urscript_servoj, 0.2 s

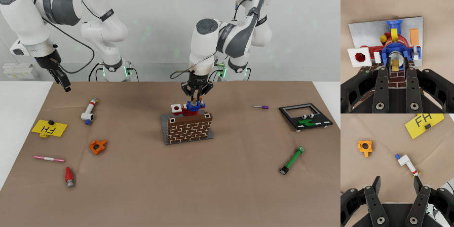R joints -3 -14 -4 -116 -1 102 39, 481 -463 296, 0 -1 -100, -70 -72 1, 66. L joints -34 0 -7 -114 0 116 139, 452 77 193, 0 0 -100, -7 100 0, 25. Camera 1058 -40 876, -60 1 -80, 0 100 1
servoj([-0.0609, -0.2513, -0.0667, -2.0273, -0.0163, 1.7780, 0.6779]) # right
rq_move(64) # right
servoj([-0.5886, 0.0030, -0.1177, -1.9931, -0.0047, 2.0159, 2.4339]) # left
rq_move(183) # left

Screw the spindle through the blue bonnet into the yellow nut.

servoj([-0.5893, 0.0268, -0.1184, -1.9695, -0.0013, 2.0073, 2.4224]) # left
rq_move(254) # left
